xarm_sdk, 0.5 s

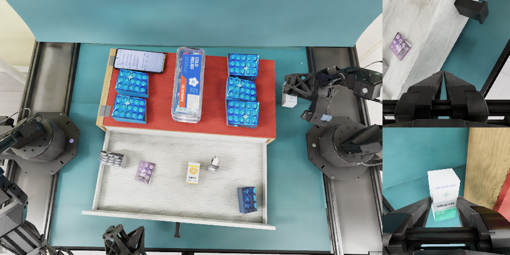R 176 -325 59, 20 27 -94, 12 95 29, 33. L -255 143 48, 60 -34 -73, -78 -45 -43, 0. Camera -163 5 806, 28 0 -96, 2 -100 1
right.set_servo_cartesian([176.0, -325.1, 59.4, 162.7, 9.1, 169.8])
right.set_gripper_position(433)
left.set_servo_cartesian([-255.1, 142.9, 48.0, -149.3, -32.1, -77.9])
left.set_gripper_position(0)

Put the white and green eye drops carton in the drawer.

right.set_servo_cartesian([180.3, -321.8, 67.1, 162.0, 10.0, 169.8])
right.set_gripper_position(189)
left.set_servo_cartesian([-255.2, 142.9, 48.2, -149.4, -32.2, -77.8])
